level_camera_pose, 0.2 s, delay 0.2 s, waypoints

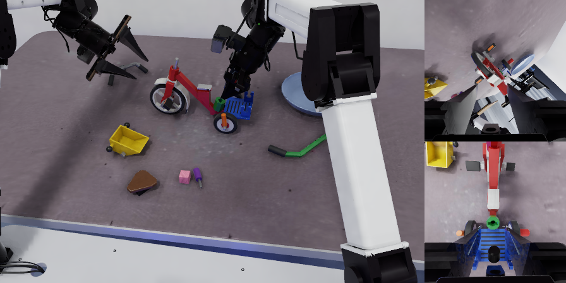R 29 465 702, -47 88 9, 20 0 98, 38. L -177 424 743, 78 62 -8, 50 -55 67, 48. Camera 550, -1 66 75, 100 1 0
R507616426453588509520500598038 L456606436578562492550445567048

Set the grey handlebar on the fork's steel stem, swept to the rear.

R507616426455589510519499598038 L450605441569572504569433526049
